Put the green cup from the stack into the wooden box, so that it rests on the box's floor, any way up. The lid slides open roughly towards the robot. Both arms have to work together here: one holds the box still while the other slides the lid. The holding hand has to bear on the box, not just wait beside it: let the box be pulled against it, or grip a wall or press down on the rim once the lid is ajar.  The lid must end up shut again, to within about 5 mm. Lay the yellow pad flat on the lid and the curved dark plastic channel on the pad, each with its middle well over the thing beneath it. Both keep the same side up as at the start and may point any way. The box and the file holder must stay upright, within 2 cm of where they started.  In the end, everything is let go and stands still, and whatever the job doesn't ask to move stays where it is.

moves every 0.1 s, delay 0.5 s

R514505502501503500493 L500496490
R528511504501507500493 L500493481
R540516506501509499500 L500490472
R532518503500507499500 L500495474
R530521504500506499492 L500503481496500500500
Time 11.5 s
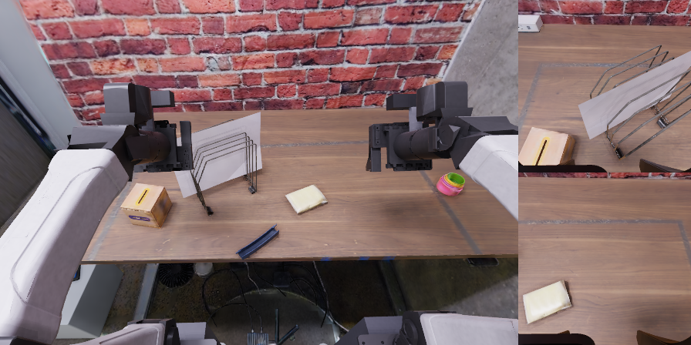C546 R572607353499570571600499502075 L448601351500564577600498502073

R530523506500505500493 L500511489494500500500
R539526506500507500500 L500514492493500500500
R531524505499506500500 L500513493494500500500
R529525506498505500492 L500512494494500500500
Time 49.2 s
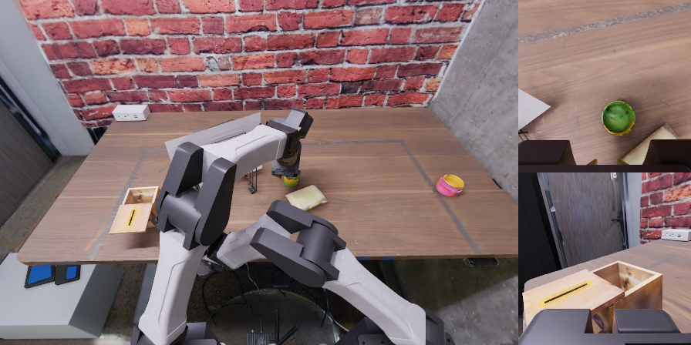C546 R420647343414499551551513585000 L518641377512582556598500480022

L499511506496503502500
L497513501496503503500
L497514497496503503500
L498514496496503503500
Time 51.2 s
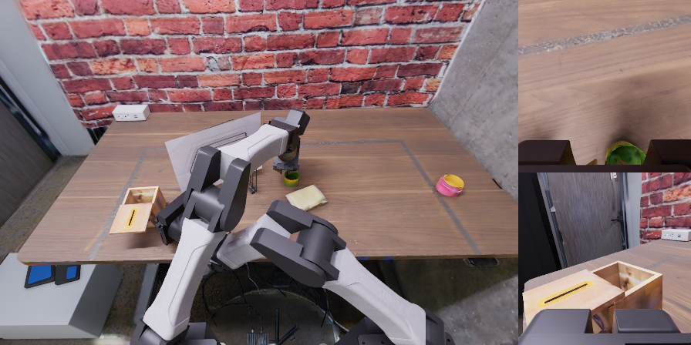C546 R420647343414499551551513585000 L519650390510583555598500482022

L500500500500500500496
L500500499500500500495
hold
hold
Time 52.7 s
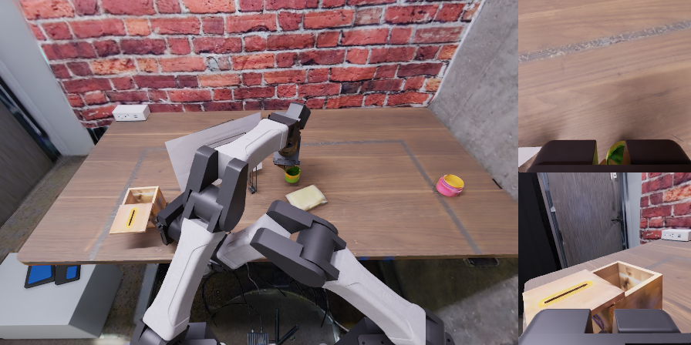C546 R420647343414499551551513585000 L518643387510584554598500482002

L477454430496489504500
L473450429497490504500
L466450431497489504500
L458459443497490504500
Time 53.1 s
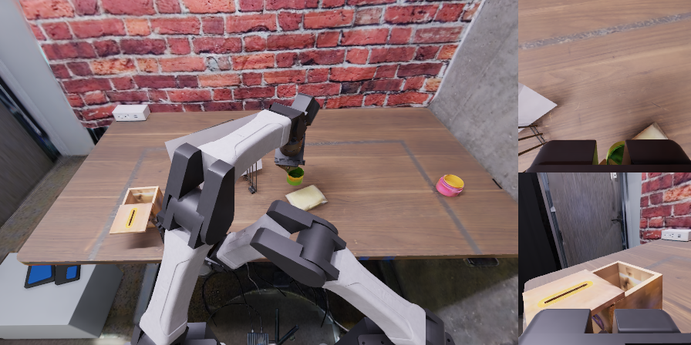C546 R420647343414499551551513585000 L518630372508584553599500485002

L454468453497490505500
L454476459497492505500
L464484469497493505500
L460485475497494504500
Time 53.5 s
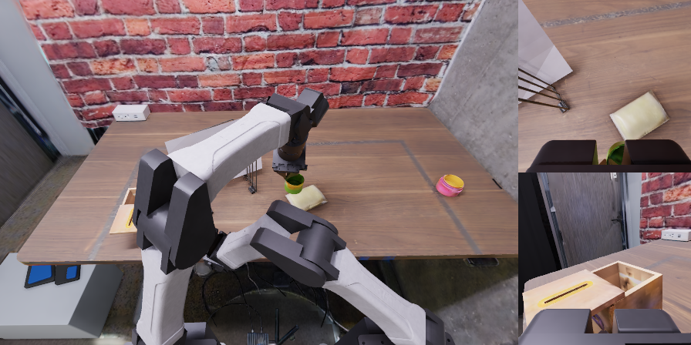C546 R420647343414499551551513585000 L513616353503586551600502491002

L455484480498495504500
L448483480499495504500
L457484481499497503500
L458485483
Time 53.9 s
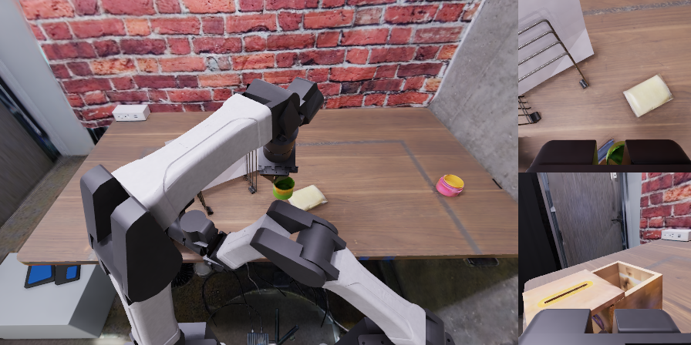C546 R420647343414499551551513585000 L504607342499587549600504496002

L457489487499500502500
L451491488498500503500
L461492489
L463492490
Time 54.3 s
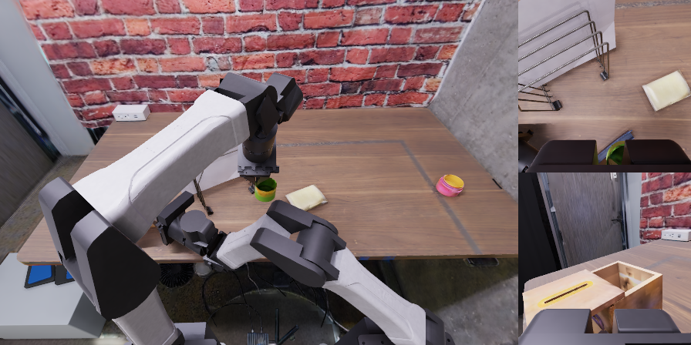C546 R420647343414499551551513585000 L492603339494587548600506502002

L461493491498503501500
L456494492498503501500
L464493493
L466493493500504501500
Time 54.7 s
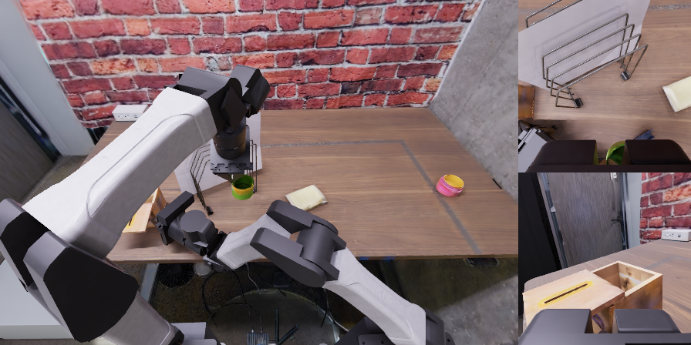C546 R420647343414499551551513585000 L479601339491587548600507506002

L466493494500504500500
L460493496500504500500
L467493496501503500500
L469493496501504501500
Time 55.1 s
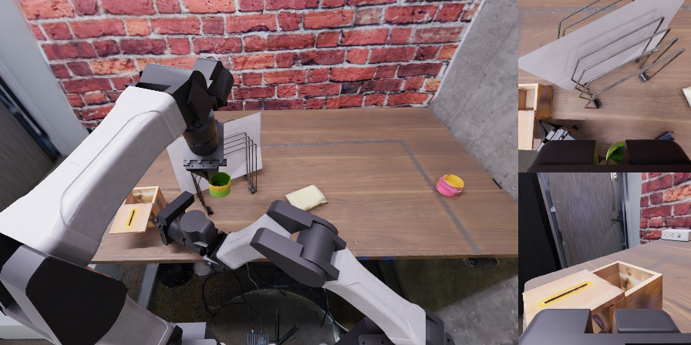C546 R420647343414499551551513585000 L465600340489588547599508508002

L469492497502505500500
L463490498502505500500
L468490499503503501500
L470488500503504501500
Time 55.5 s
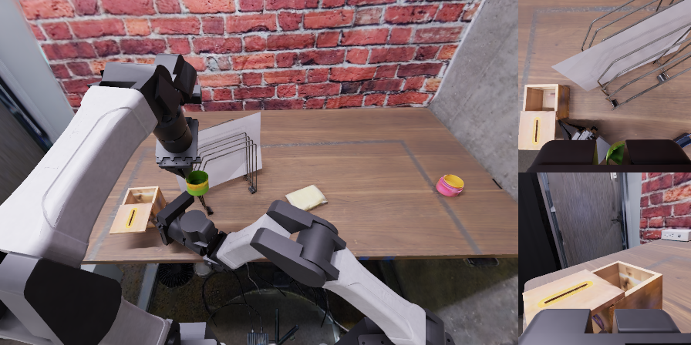C546 R420647343414499551551513585000 L452599341488589545599509509002

L470488503503505501500
L463488504503504500500
L469492503501503501500
L471495503500504500500
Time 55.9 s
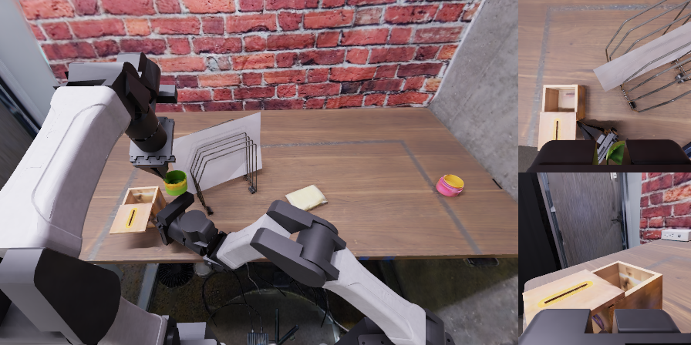C546 R420647343414499551551513585000 L440599340488589544599509509002

L471496503500505500500
L465496504500504500500
L471497500499503501500
L476505504499503501500
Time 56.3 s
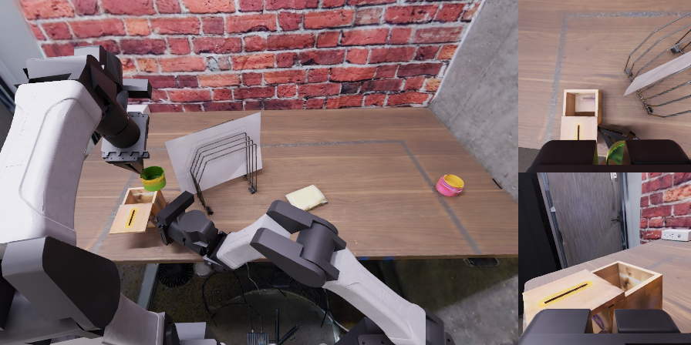C546 R420647343414499551551513585000 L428596342487588546599509510002

L479513508498503500500
L474520514499502500500
L478515512
L486520515501500502500
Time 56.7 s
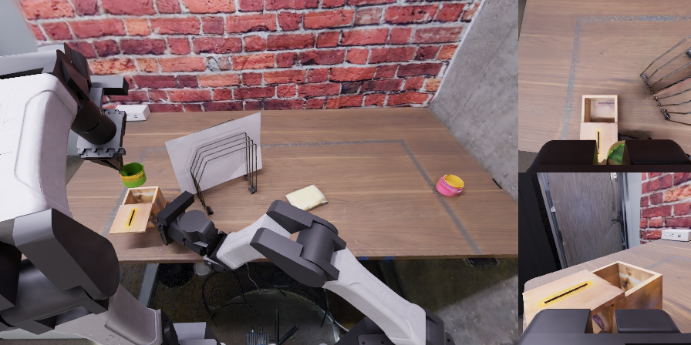C546 R420647343414499551551513585000 L416596344487588547599509510002

L495525517501499502500
L497533519
L498529517
L498526517500497502500
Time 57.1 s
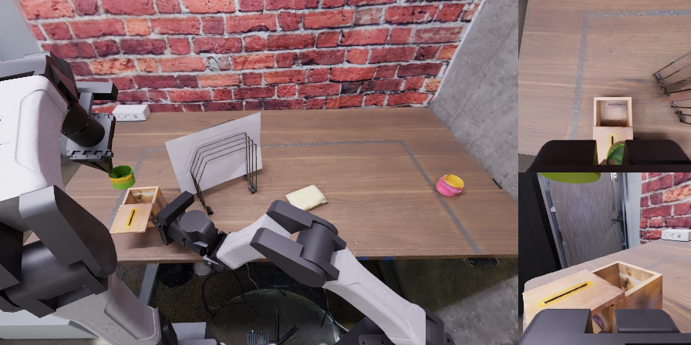C546 R420647343414499551551513585000 L409602347488589544599509509002

L498521515501496502500
L499518513501496502500
L499518510500496502500
L499516507500496502500
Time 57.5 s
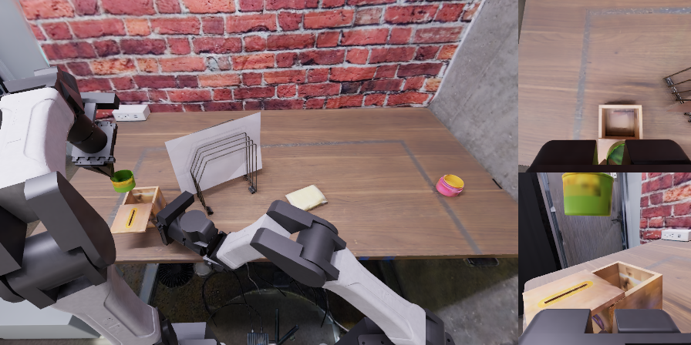C546 R420647343414499551551513585000 L407610352488589543599509508002

L500514506499497502500
L501512504499497501500
L501511504499497501500
L501511503499497501500
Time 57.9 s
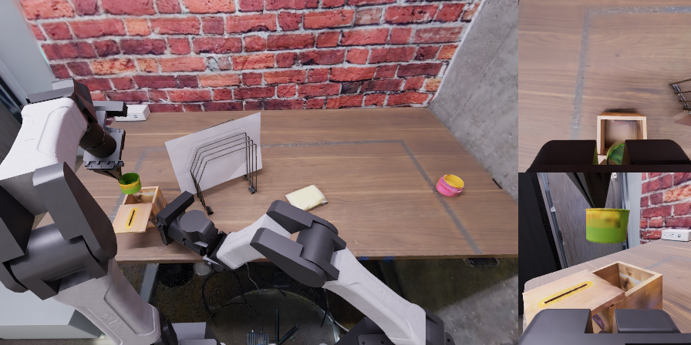C546 R420647343414499551551513585000 L407616356487589544599510509002

L502512502499497501500
L502510501498497501500
L502508499
L502506499
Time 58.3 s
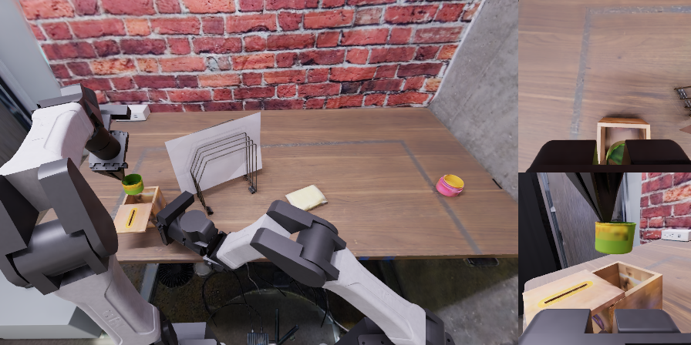C546 R420647343414499551551513585000 L406619358486589544599511510002

L502503498
L502503498
L502503497
L502503497
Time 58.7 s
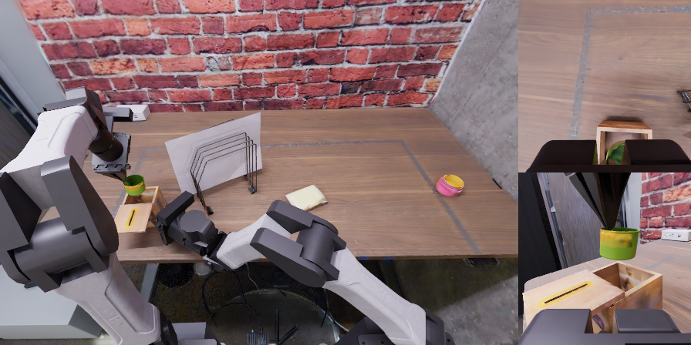C546 R420647343414499551551513585000 L406622359485589544599511511002

L502502498
L501501498
hold
hold
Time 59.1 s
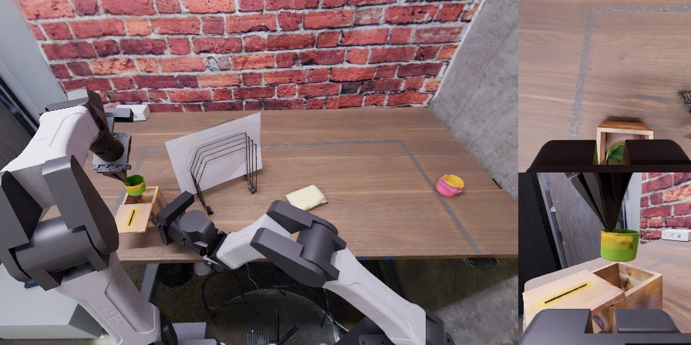C546 R420647343414499551551513585000 L406622359484589543599512512001

hold
hold
hold
L500507500
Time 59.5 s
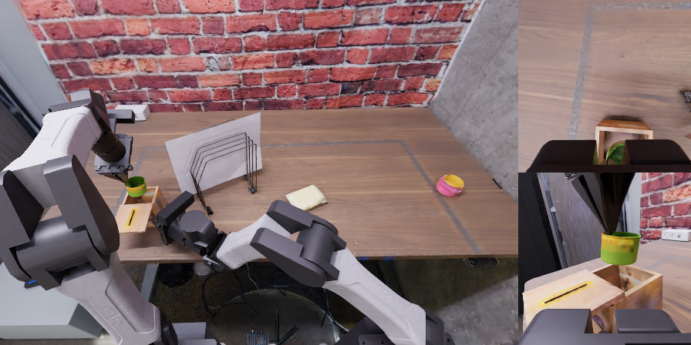C546 R420647343414499551551513585000 L407623359483589542598512513001

L501516500
L501523500
L500523501
L499520505504501501500
L499519506504501501500
L499517507505501501500
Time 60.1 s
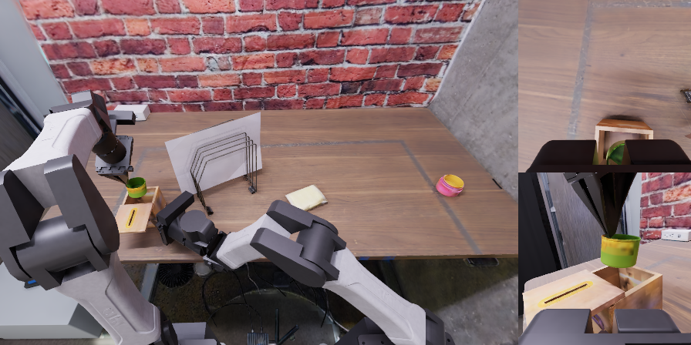C546 R420647343414499551551513585000 L407626358484590541598512513001

L499513509505501501500
L499510509505501501500
L499505509504501501500
L499505508503501501500
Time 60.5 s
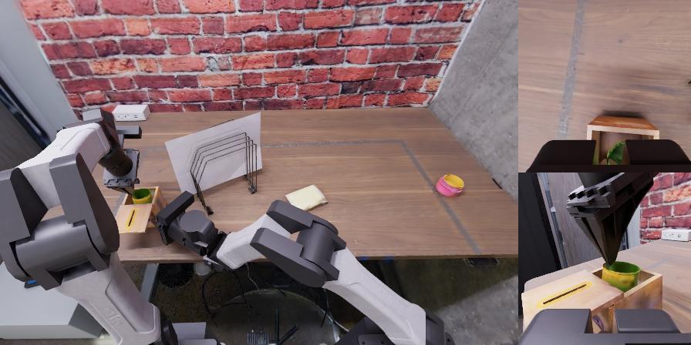C546 R420647343414499551551513585000 L408636356485591539599511513001

L500506506
L501509504
L501511503
L501511503
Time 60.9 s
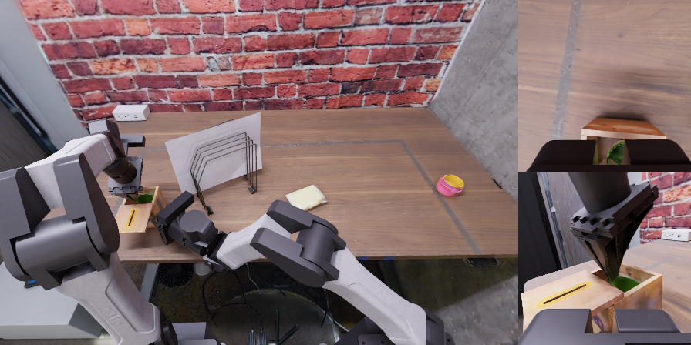C546 R420647343414499551551513585000 L407640357484590541598512513001

L500510504
L500509503
L500507503
L500505502
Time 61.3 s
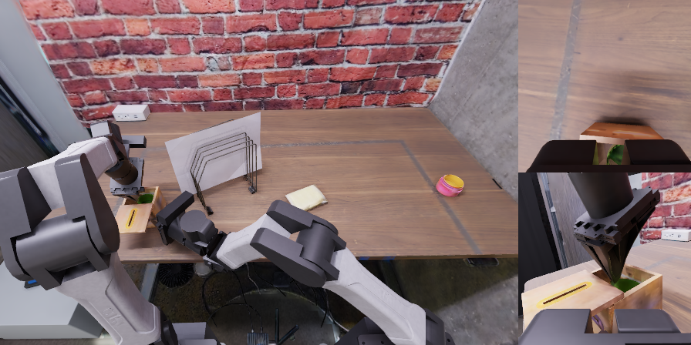C546 R420647343414499551551513585000 L408642358483589542598512513001

L500504502
L501504502
L501504501
L501504501
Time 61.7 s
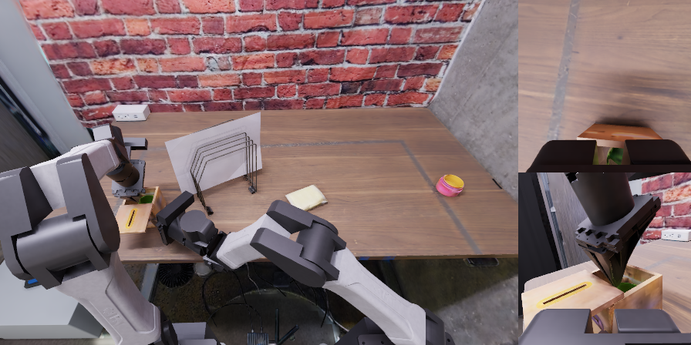C546 R420647343414499551551513585000 L408643358483589543598513513001

L501503501
hold
hold
hold
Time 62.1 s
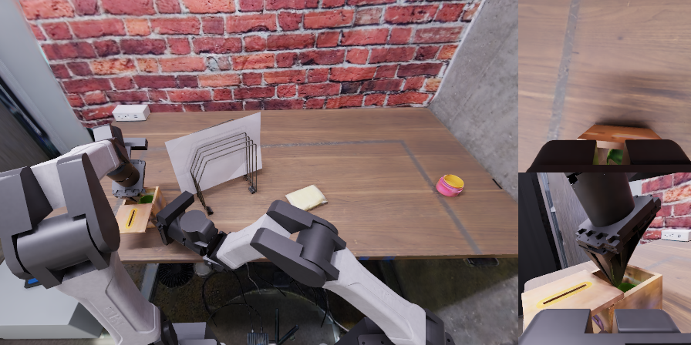C546 R420647343414499551551513585000 L407644358483589543598513513001

hold
L500500500501500500515
L500500500501500500515
L500499500500500500512
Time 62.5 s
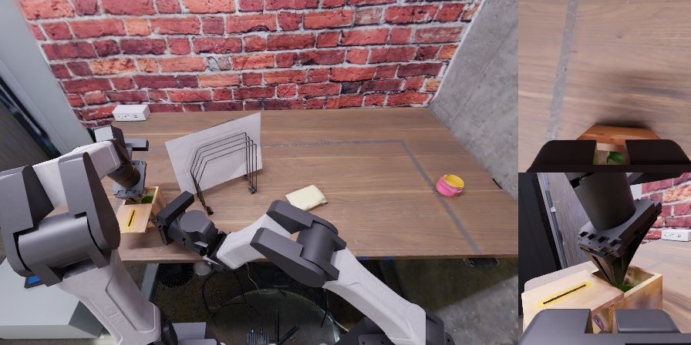C546 R420647343414499551551513585000 L408645358483589542598512512001

L499498500
L499498500
L499497500
L500498500
L499498500
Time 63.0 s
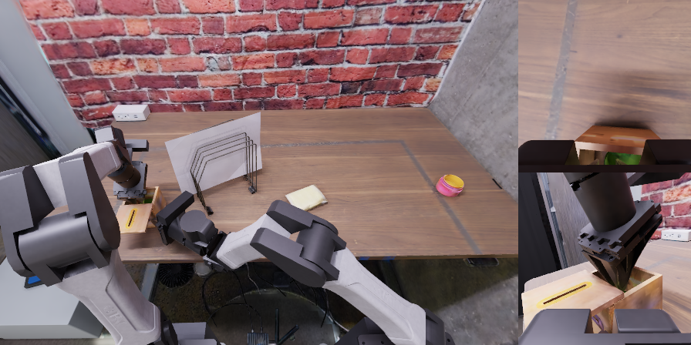C546 R420647343414499551551513585000 L408645358483589542598512512017

L499498500
L500498500
L499486500
L498474500
L497463500
L497460498
L498457493
L500455490
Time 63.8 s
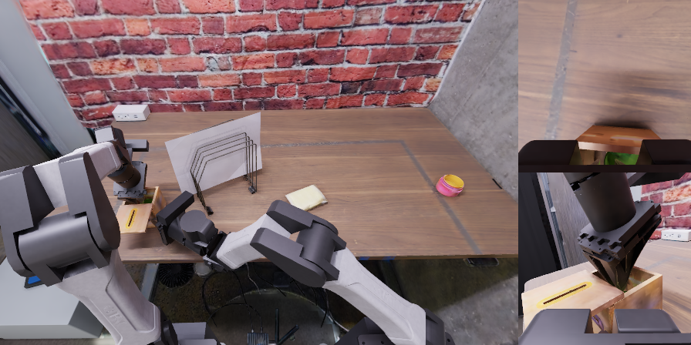C546 R420647343414499551551513585000 L408645358484589542598512512016

L499460479506502499496
L498468468513504499500
L497482459519506498494
L496489464524508499500
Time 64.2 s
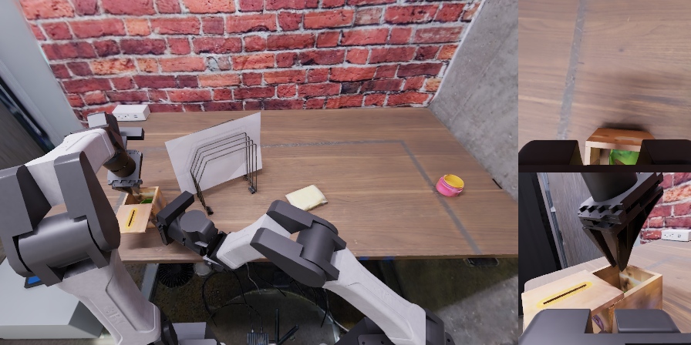C546 R420647343414499551551513585000 L407634361483589543598513513016

L496498480529511500500
L496503490531513501500
L499506501527512501495
L501506509522511501495
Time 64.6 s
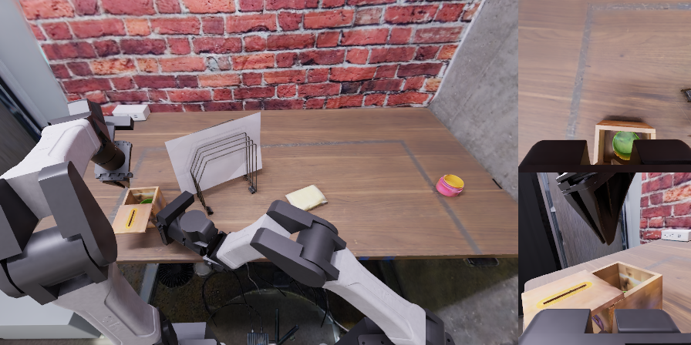C546 R420647343414499551551513585000 L406625352485586550599510514010

L505504516515509502500
L507503516509507502500
L506503513505505501500
R500500501 L506507509502503500500
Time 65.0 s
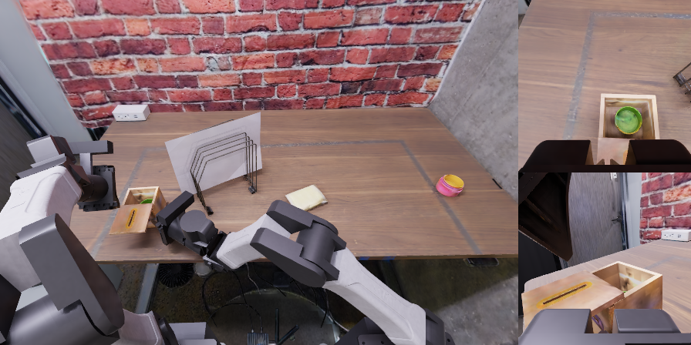C546 R420647343414499551551513585000 L405630341491574567599502511000

L505512505
R500501502 L504514502499501499500
R500500503 L504514501498501498500
R500500503 L504515501498501498500
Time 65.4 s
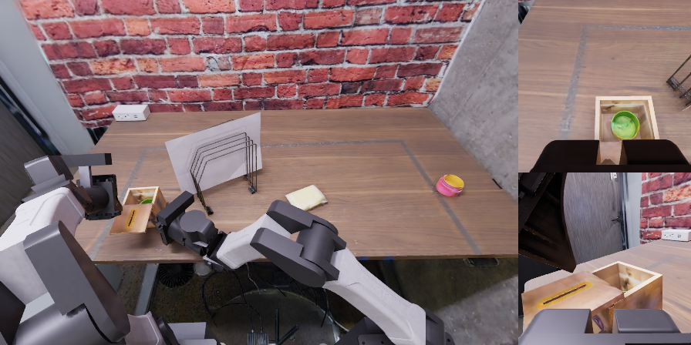C546 R420647343414499551551513585000 L406631344495567574600502506000

R500500503 L504515500497500498500
R499501502 L503511500
L503511499
L503511498
